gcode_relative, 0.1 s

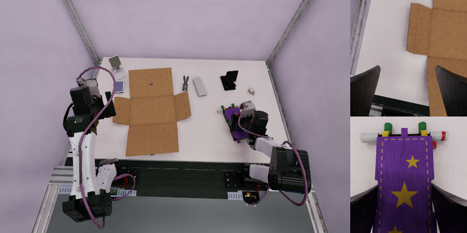R 305 -293 36, 83 22 -51, 25 -97 0, 75. L 235 357 230, 76 17 -63, 22 -98 1, 86. Camera -187 29 930, 49 1 -87, 3 -100 0

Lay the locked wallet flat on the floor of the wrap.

T1 G91 G1 X0.3 Y0.0 Z5.2 A0.0 B0.0 C-0.5 S33.9
T2 G91 G1 X0.0 Y0.0 Z0.0 A0.0 B0.0 C0.0 S87.0
